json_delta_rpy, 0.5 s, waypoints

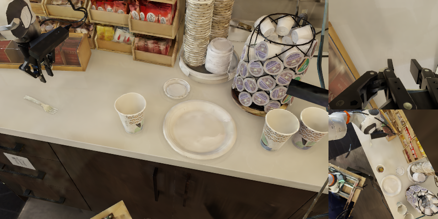R 243 603 51, -1 0 -100, -84 -54 1, 32. Camera 252 -195 691, 32 55 -77, 86 -51 -1

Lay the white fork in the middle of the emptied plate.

{"arm": {"position": {"x": -65.5, "y": -60.7, "z": 1.1}, "rotation": {"roll": 0.3, "pitch": -0.3, "yaw": -3.7}}}
